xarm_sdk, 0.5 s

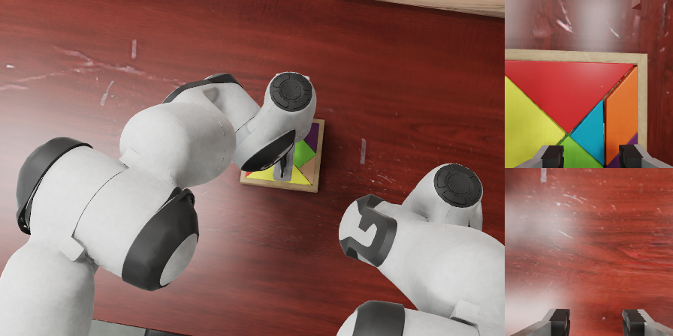R 413 -296 102, 0 0 -100, 8 -100 0, 39. L 578 -39 50, 13 0 -99, 99 8 13, 40. Camera 91 -64 1226, 33 6 -94, 19 -98 0
right.set_servo_cartesian([413.4, -296.1, 101.9, -179.9, 0.0, 4.7])
right.set_gripper_position(430)
left.set_servo_cartesian([577.6, -38.9, 49.7, 172.4, 0.5, 94.4])
left.set_gripper_position(437)

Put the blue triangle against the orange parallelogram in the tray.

right.set_servo_cartesian([413.3, -296.0, 102.1, -179.9, 0.0, 4.7])
right.set_gripper_position(448)
left.set_servo_cartesian([570.8, -56.9, 117.7, 179.5, 0.1, 94.0])
left.set_gripper_position(448)
